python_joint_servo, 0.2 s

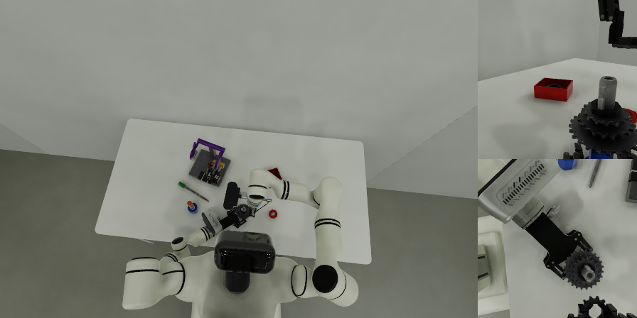R joints 77 98 -130 -92 73 97 3, 264 -56 156, 0 0 -100, 99 -17 0, 27. L joints 9 -123 125 56 -133 -37 140, 269 -17 24, 53 -77 -35, -82 -57 0, 43. Camera 19 3 1282, 38 0 -92, 3 -100 1
right.servo_j([1.337, 1.713, -2.268, -1.611, 1.278, 1.688, 0.051])
right.gripper.move(0.027)
left.servo_j([0.165, -2.149, 2.185, 0.982, -2.323, -0.642, 2.435])
left.gripper.move(0.043)

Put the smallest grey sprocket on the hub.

right.servo_j([1.355, 1.736, -2.271, -1.576, 1.272, 1.681, 0.047])
right.gripper.move(0.000)
